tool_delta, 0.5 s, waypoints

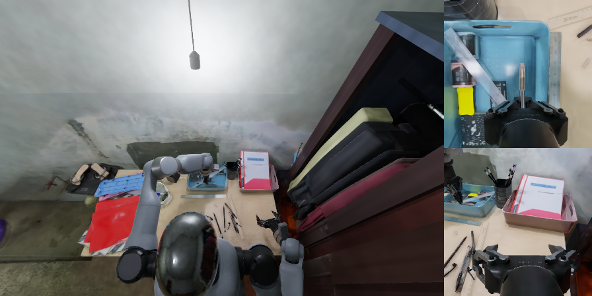R 280 1097 355, -21 59 78, 97 2 25, 102. L -91 1193 599, 0 100 0, 0 0 -100, 8. Camera 1238, 1 79 62, 100 -2 0

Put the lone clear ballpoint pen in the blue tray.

L501499518500500500492
